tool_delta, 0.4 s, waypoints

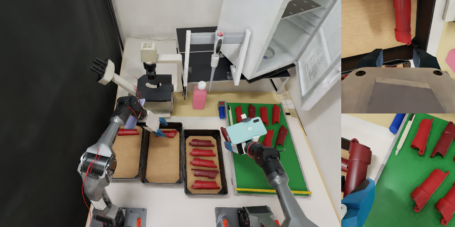R 272 885 419, -9 79 61, 96 -10 27, 32. L -49 884 495, 37 91 17, 11 -22 97, 44. Camera 1007, -2 83 56, 100 2 0

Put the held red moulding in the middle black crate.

R505424474512506456494 L431455477495497530503
